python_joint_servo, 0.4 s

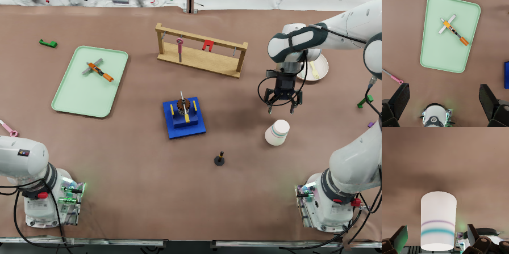R joints 8 15 9 -132 10 108 11, 300 -380 93, -67 0 -75, 1 -100 -1, 85. L joints -7 -9 -1 -97 1 89 -10, 505 473 493, -1 1 -100, 4 -100 -1, 85. Camera -262 6 1100, 44 -1 -90, 1 -100 2
right.servo_j([0.132, 0.269, 0.157, -2.308, 0.182, 1.889, 0.194])
right.gripper.move(0.085)
left.servo_j([-0.119, -0.151, -0.023, -1.691, 0.012, 1.560, -0.166])
left.gripper.move(0.085)

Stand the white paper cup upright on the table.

right.servo_j([0.152, 0.181, 0.173, -2.426, 0.208, 1.950, 0.218])
